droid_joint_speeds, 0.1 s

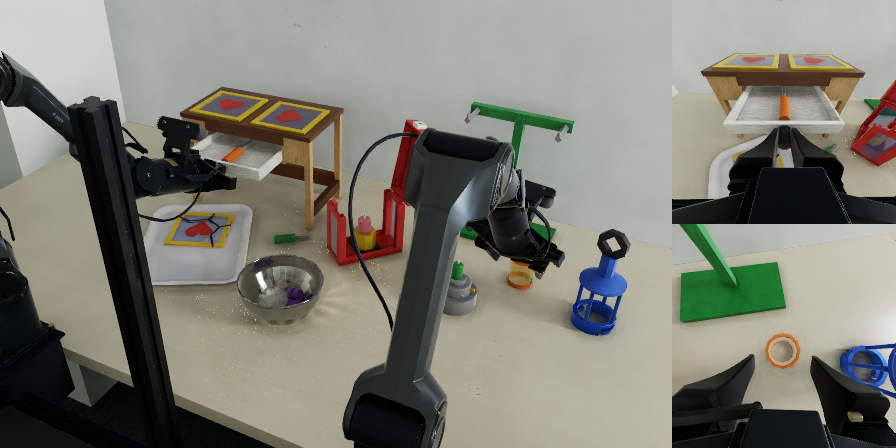R joints 3 117 -75 -16 23 28, 489 -332 57, 49 -13 -86, -25 -97 1, 73. L joints -31 92 -31 -48 -42 26, 382 198 154, 92 3 -38, 3 -100 -1, 16. Camera -442 -448 706, 75 37 -54, 44 -90 0

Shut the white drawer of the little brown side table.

[-0.01, 0.22, -0.14, -0.05, -0.08, 0.04, 0.27, 0.21, 0.26, -0.38, 0.18, 0.17, -0.01, 0.92]
